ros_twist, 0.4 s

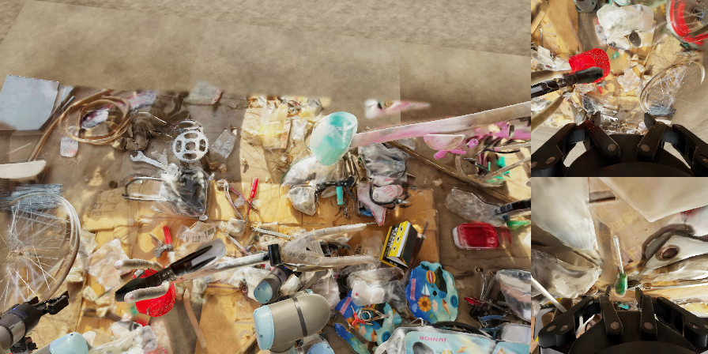R 419 -314 60, 47 -62 -63, 78 62 -2, 52. L 381 513 568, 45 -3 -89, 3 100 -2, 87. Camera 235 -127 1615, 37 -7 -93, -19 -98 0

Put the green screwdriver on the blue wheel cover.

right_twist: {linear: {x: 0.030, y: -0.041, z: -0.023}, angular: {x: 0.00, y: -0.02, z: -0.04}}
right_gripper: {position: 0.052}
left_twist: {linear: {x: 0.000, y: 0.000, z: 0.000}, angular: {x: 0.00, y: 0.00, z: 0.00}}
left_gripper: {position: 0.087}
